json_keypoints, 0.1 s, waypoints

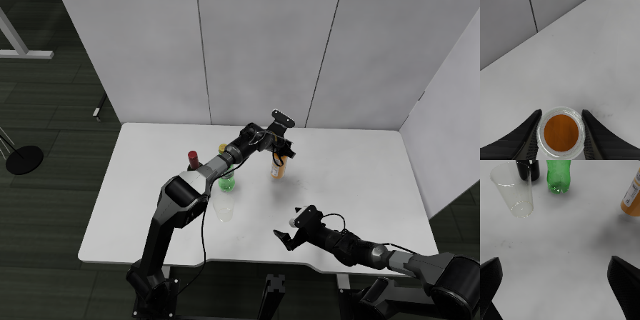R 207 -79 136, 54 61 -58, 75 -66 0, 94. L 451 -59 204, 48 -42 -77, -65 -76 0, 34. Camera -179 37 1024, 56 4 -82, 6 -100 -1
{"right": {"points": [142.9, -152.6, 205.5, 164.7, -41.4, 136.0, 250.3, -117.2, 135.6]}, "left": {"points": [392.9, -9.0, 296.4, 433.3, -79.4, 204.0, 468.5, -38.4, 204.0]}}

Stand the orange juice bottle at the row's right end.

{"right": {"points": [142.2, -152.5, 204.7, 163.7, -40.9, 135.4, 250.2, -117.0, 135.5]}, "left": {"points": [362.5, -34.8, 287.9, 406.7, -100.4, 196.0, 430.5, -75.2, 196.1]}}
